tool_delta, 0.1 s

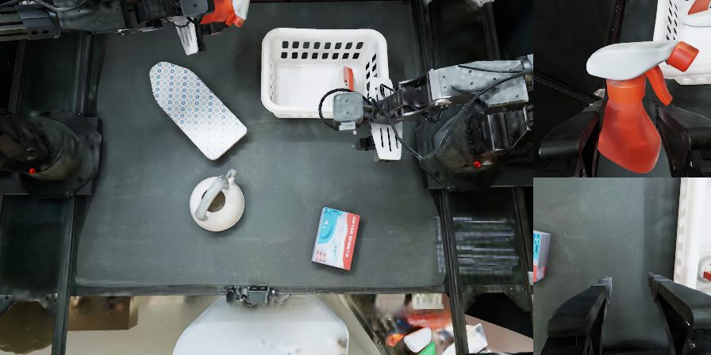R 178 673 225, -33 94 -1, -3 0 100, 34. L -83 615 477, 75 49 45, 20 47 -86, 45. Camera 806, 0 98 20, 100 0 0

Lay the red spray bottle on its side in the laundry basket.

R500500500500500500501 L540531530491479497455
